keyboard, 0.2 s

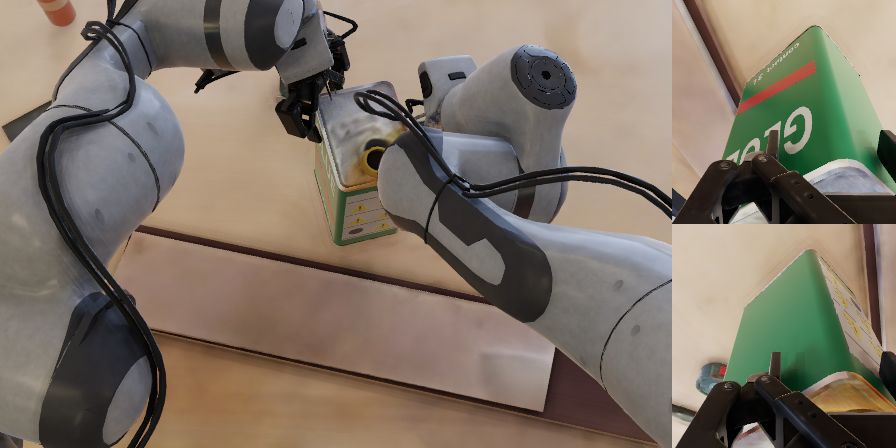R 92 855 415, -29 94 17, -49 0 -87, 73. L -12 854 502, 24 96 -15, 47 2 88, 73. Camera 1099, 0 93 37, 100 0 0

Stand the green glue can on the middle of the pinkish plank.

R> a3 r3 s12 L> a3 r3 s12 x1
